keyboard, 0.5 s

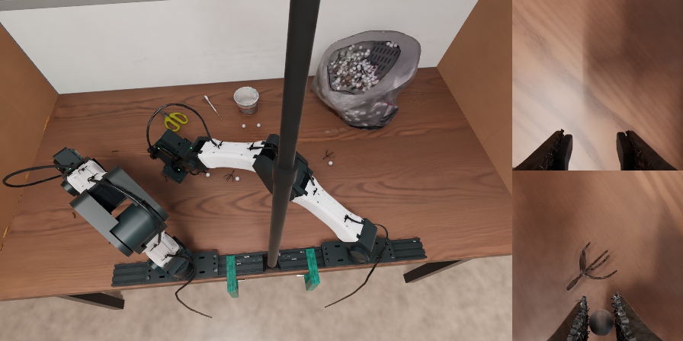R -291 828 493, -54 80 27, 44 -1 90, 13. L -459 792 376, -26 94 22, 64 0 77, 27. Camera 879, -2 86 51, 100 2 0

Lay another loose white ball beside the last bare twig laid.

R> a3 f17 s3 x3 L> a1 r1 s1
